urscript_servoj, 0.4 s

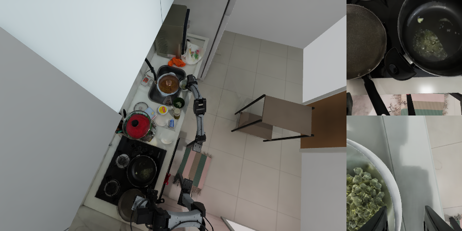R joints -63 143 123 -49 8 37, 238 -750 38, 4 -39 -92, -98 18 -12, 33. L joints 12 78 99 -83 6 11, 282 270 315, 47 -1 -88, -2 -100 1, 98. Camera 203 -42 1222, 9 -28 -95, -95 -31 0
servoj([-1.0954, 2.4876, 2.1490, -0.8517, 0.1461, 0.6545]) # right
rq_move(169) # right
servoj([0.2112, 1.3557, 1.7212, -1.4501, 0.1117, 0.1926]) # left
rq_move(0) # left

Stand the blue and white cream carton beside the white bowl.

servoj([-0.9969, 2.0731, 1.7654, -0.8213, 0.2012, 0.6949]) # right
rq_move(149) # right
